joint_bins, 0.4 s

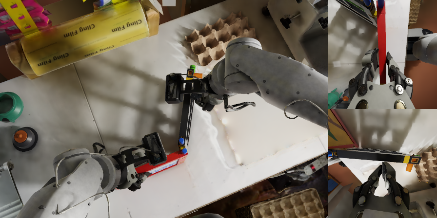R joints 64 -55 -60 -95 29 -32 51, 452 -205 156, 13 27 -95, 90 -43 0, 0. L joints 108 80 -118 -112 -23 -36 -3, 339 -2 153, 0 -52 -86, -100 2 -1, 19. Camera 200 2 1063, 28 -12 -95, -39 -92 0

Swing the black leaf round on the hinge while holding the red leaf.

127 121 132 125 133 136 127 0 128 124 126 125 138 125 131 10
